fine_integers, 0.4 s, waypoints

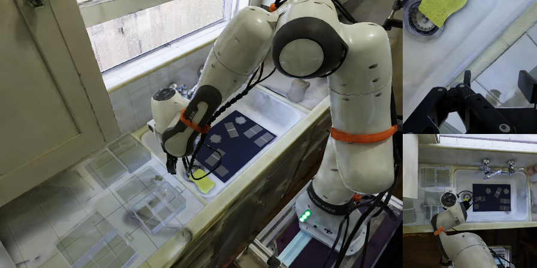R 461 248 67, -1 0 -100, -73 68 1, 61. Camera -49 565 868, 51 -46 -73, -67 -74 0
46077,24810,6705,12470,-28676,-63,6109

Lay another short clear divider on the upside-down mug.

49534,13015,3969,4361,-31148,-1,6087
